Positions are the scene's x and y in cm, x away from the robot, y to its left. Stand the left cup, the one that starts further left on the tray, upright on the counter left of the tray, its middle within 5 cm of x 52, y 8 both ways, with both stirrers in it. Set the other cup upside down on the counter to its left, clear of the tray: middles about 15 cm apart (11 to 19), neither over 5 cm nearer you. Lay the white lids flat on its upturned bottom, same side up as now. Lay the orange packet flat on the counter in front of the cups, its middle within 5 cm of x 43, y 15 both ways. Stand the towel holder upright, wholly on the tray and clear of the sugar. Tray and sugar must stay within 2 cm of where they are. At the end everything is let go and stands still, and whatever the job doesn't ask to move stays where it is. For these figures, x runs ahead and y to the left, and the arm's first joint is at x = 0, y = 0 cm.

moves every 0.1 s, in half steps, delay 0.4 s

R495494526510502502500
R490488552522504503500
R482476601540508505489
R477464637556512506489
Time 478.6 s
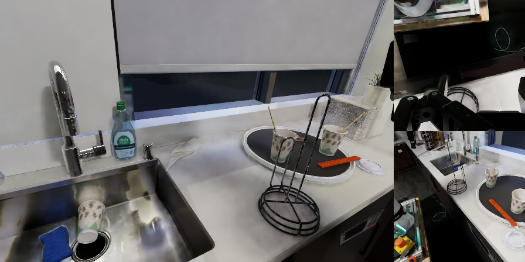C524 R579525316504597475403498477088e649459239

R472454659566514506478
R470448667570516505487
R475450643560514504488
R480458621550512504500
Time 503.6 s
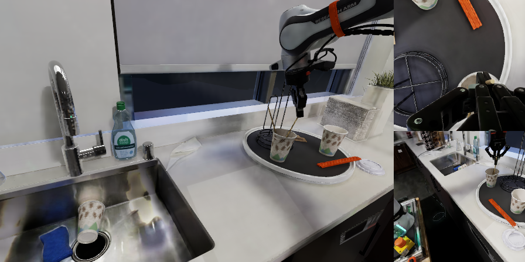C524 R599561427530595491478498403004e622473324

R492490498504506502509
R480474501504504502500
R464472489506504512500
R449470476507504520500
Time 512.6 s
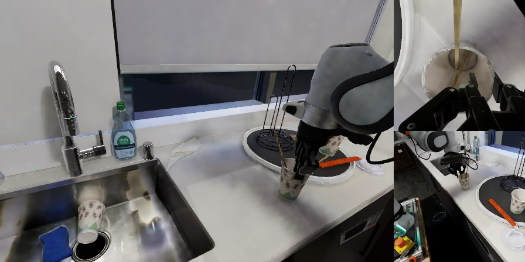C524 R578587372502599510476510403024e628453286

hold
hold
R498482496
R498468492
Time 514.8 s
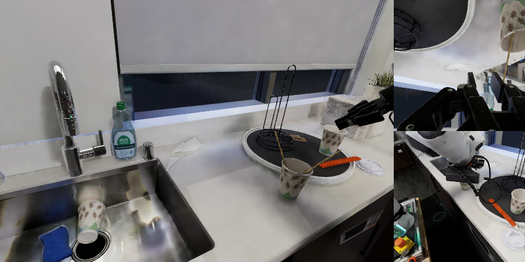C524 R615554397429561535455498411037e649453275

R620592610524540513523
R614604612518540505513
R606606610516538499500
R600604608514536497500
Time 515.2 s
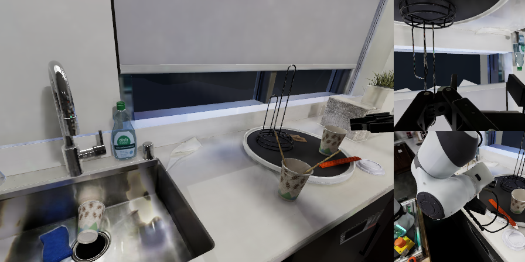C524 R633561409425532558438496422075e644456295

R579580591512528496500
R561558574512520496500
R536524555512512496500
R522500541512506496500
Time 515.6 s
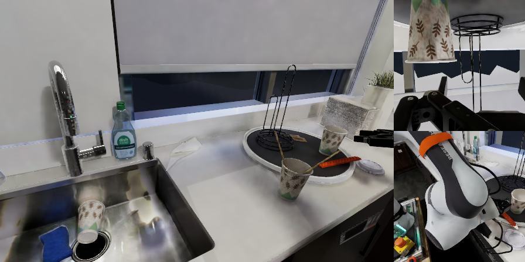C524 R650577421439527575422496438088e638465316

R513484532514502495500e491514514
R509476528514500495500e492510508
R509478526512500496500
R509480524512500496500
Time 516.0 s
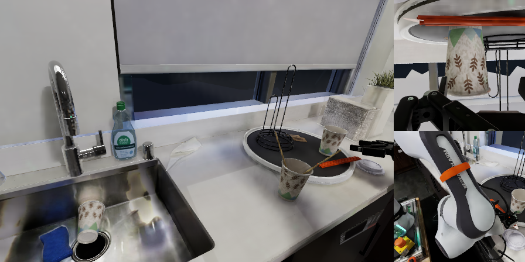C524 R657587427446528579417495445088e636473326

R507484518510500496500
R502492510506500496500
R500498504
hold
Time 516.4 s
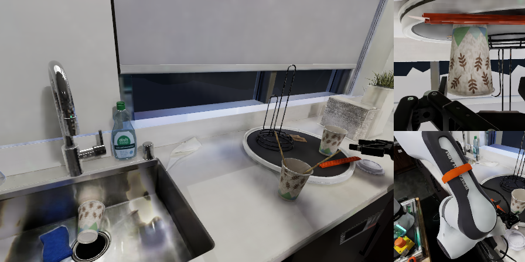C524 R657585429446526580416497445088e636474327

hold
hold
hold
hold
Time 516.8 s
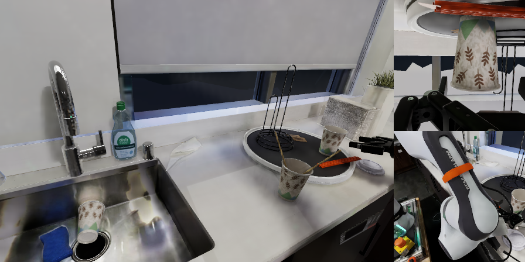C524 R658584430447524581416500445088e635475328

R492506510
R485512521
R475520535
R468528545
R466532549
R468532549
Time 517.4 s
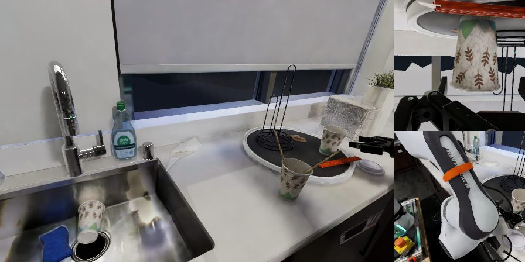C524 R658584431447524581416501445088e634475328

R474528545
R480522543e477526521
R483516539e479522517
R485514537494502502500
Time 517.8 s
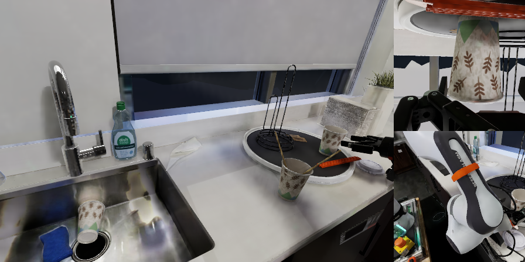C524 R652587437446523581417501445088e632478331

R487512534494502502500
R491512532494504502500
R491512532494504500500
R489512532492504500500
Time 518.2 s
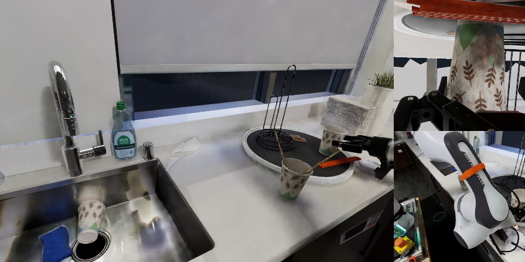C524 R648588442446522581417502444088e629482334

R491510526492504502500
R495508518494504502500
R500508512494504502500
R504508508494504502500
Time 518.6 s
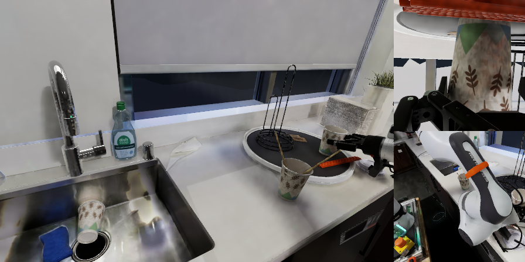C524 R647589445446522581417502444088e628484335

R504508508494504502500
R504506508494504502500e492504502
R502504506496504502494e492504502
R502502504496502502494
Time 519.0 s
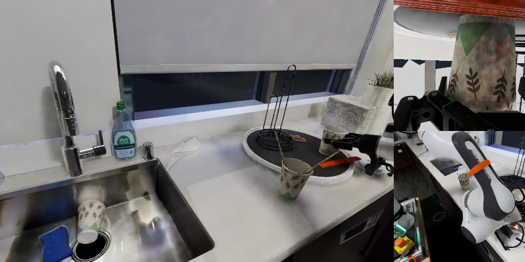C524 R645589447446523581417503444088e627485335

R500502500498500500491
hold
R502496498500500500460
R502492498500500500460
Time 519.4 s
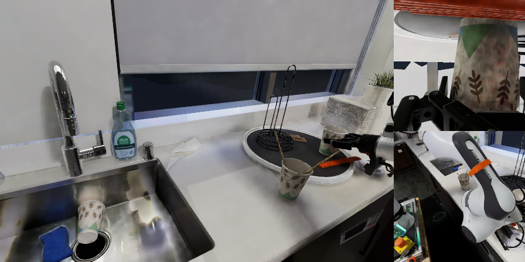C524 R646590448447524581416500445082e626485336

R500490498500500500460
R500490498500500500460
R498474498500500500460
R498456498500500500460
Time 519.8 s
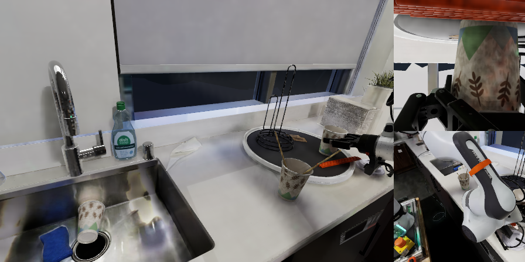C524 R646590448447524581416500445075e626485336

R498442496
R496434494
R496448488
R495464484
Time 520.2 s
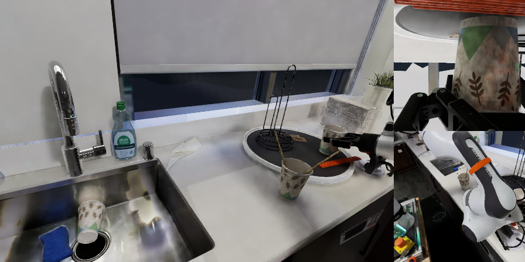C524 R646588449447524581416500446075e625484335

R495482480
R493490478
R493494478
R493494478
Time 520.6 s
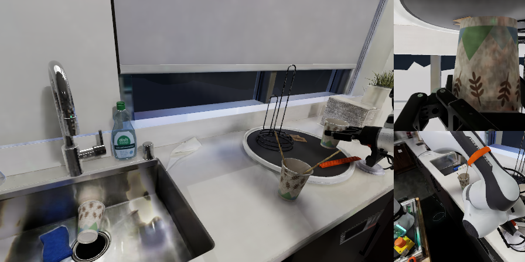C524 R647581451448524582416501446075e625482333

R493492480
R495490486
R498490492
R498494496
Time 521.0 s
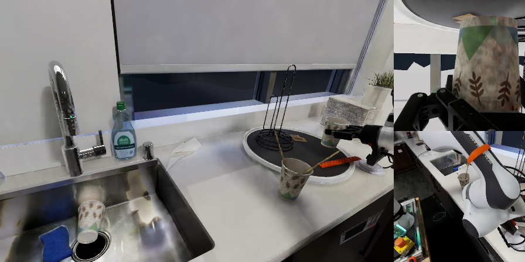C524 R646581450447525581416500446075e625480332

hold
hold
R500504502
R500504502
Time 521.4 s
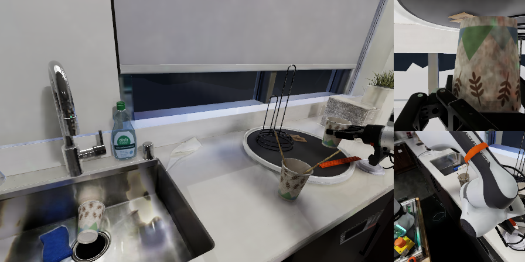C524 R646580448447524581416499445075e626479331

R500504502
R500504502
R500504502
R500504502
R500504502
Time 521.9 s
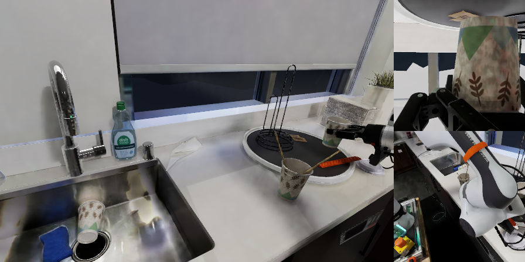C524 R646580448447524581416499445075e626478330

R502502502
R502502504
R502502504
R498492488494498504490
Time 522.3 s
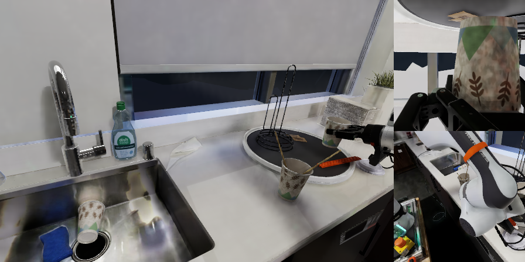C524 R646580448447524581416500445075e626478330

R493480474490496506490
R480450437477490517490
R470416403465486525490
R461386375455484534490
R455366358451486538490
R446362348449486540490
R440364344448486542490
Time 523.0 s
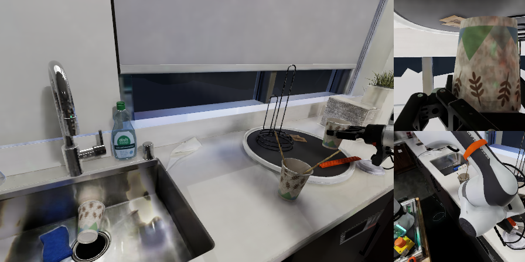C524 R643578442441530575420492441075e628474325

R430372344446490546490
R422380349446492546490
R411390355444498548490
R401398360440502548490
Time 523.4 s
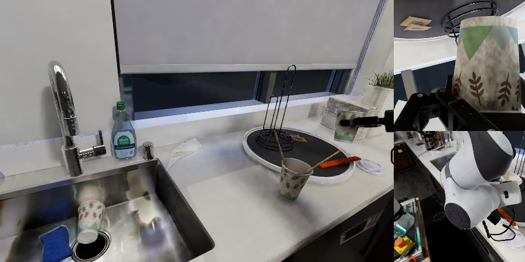C524 R638561424430539560429465439075e637460306

R387408366436508546490
R379416370432514545490
R371426379428520543490
R368438383423524541490
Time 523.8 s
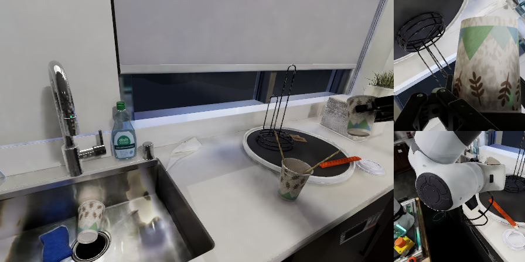C524 R628546405420539546440436451075e651454280

R360450389419530541490
R356462395415534539490
R352468401413538539490
R350472405411540539490
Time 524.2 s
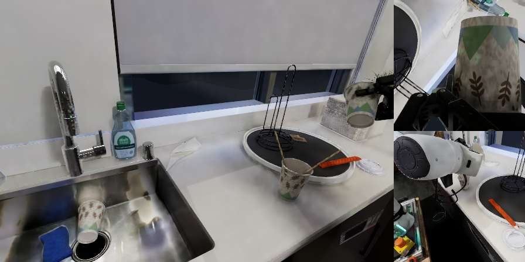C524 R609535390416537539453414481075e659455259

R357484413413538541490
R359496419413538541490
R367518429416534545490
R372538437418532547490
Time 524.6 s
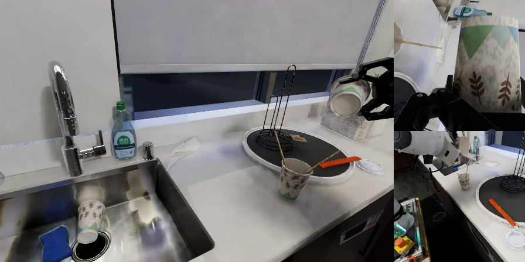C524 R586529376416539538468408525075e659458246

R382564448422528549490
R388586458424526551490
R397614472428524553490
R399630482434522554490
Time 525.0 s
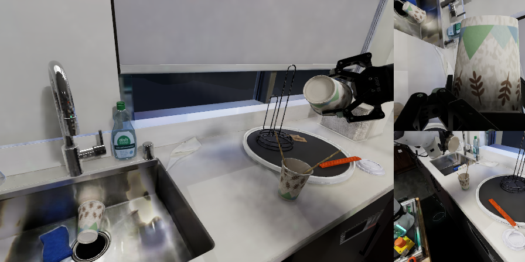C524 R565528365415536538493421561075e658459244

R408650493442520556490
R416664503446520556490
R428668513452520552490
R439670520456520548490
